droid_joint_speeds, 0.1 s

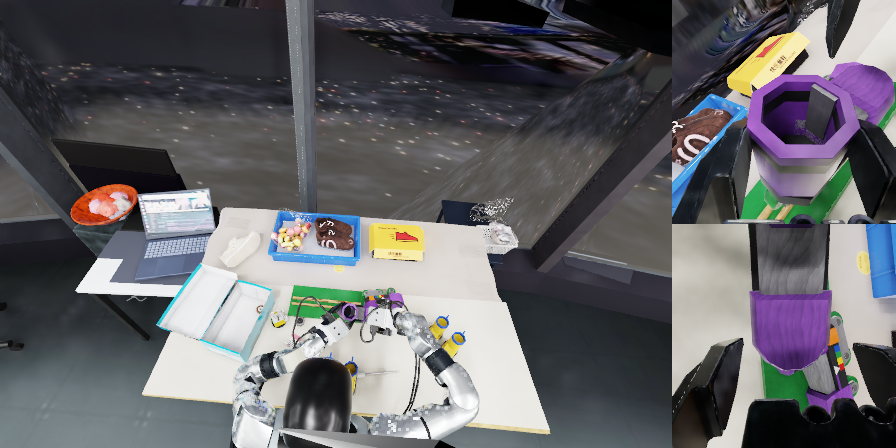R joints -68 -76 55 -9 30 19 44, 350 -125 139, 45 51 -73, 87 -7 49, 69. L joints -45 32 -41 -36 -22 52 12, 335 -38 165, 79 -59 -14, -57 -64 -51, 50. Camera -85 -15 1019, 67 5 -74, 11 -99 3

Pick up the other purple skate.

[-0.32, 0.63, 0.12, -0.43, 0.23, 2.23, -1.07, 0.15, 0.30, 0.46, 0.67, 0.19, -0.42, -0.46, -0.61, 0.89]
